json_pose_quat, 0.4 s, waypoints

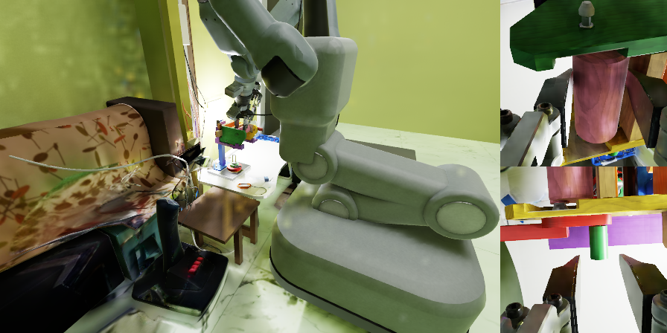R 311 -144 257, 2 25 -97, 100 -7 1, 26. L 298 -42 230, 26 -27 -93, 96 -5 29, 33. Camera -223 800 567, 44 -77 -46, -87 -49 -1
{"right": {"position": [0.311, -0.144, 0.257], "rotation": [0.083, -0.724, -0.678, -0.093], "gripper": 0.026}, "left": {"position": [0.298, -0.042, 0.230], "rotation": [0.192, 0.725, 0.661, 0.007], "gripper": 0.033}}

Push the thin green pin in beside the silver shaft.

{"left": {"rotation": [0.197, 0.725, 0.661, 0.006], "gripper": 0.049}}
